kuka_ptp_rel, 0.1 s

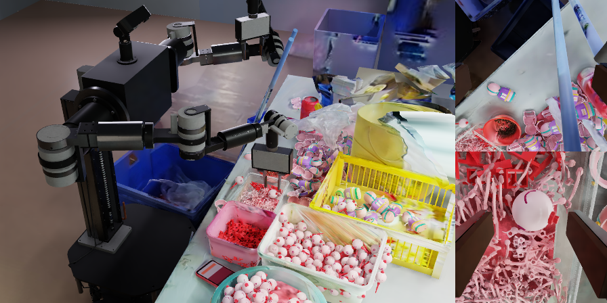R joints -2 114 -2 -29 90 85 -37, 545 23 74, 5 4 -100, 100 1 5, 45. L joints -5 63 -68 -110 -138 150 108, 306 495 360, 2 1 -100, 66 75 2, 74. Camera 921 -1469 1271, -29 77 -56, 94 35 0

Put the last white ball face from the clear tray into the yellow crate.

R: PTP_REL {A1 -0.44, A2 0.09, A3 -0.17, A4 0.24, A5 -0.19, A6 -0.36, A7 -0.14}
R: GRIP(44.1)
